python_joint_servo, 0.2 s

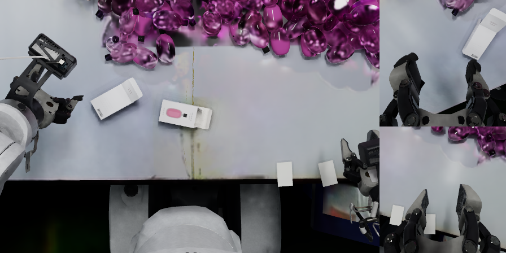R joints -142 -87 124 -140 -64 -33 39, 212 -327 107, 68 18 -71, 26 -97 0, 48. L joints 93 -51 -85 -132 53 -9 -86, 321 252 136, 35 -14 -93, -60 -79 -11, 71. Camera 328 -5 863, -12 1 -99, -1 -100 -1
right.servo_j([-2.483, -1.520, 2.158, -2.437, -1.124, -0.568, 0.675])
right.gripper.move(0.048)
left.servo_j([1.623, -0.890, -1.476, -2.305, 0.931, -0.161, -1.500])
left.gripper.move(0.071)

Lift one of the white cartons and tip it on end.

right.servo_j([-2.536, -1.538, 2.137, -2.461, -1.153, -0.556, 0.732])
left.servo_j([1.414, -0.759, -1.212, -2.251, 0.867, -0.047, -1.533])
left.gripper.move(0.070)
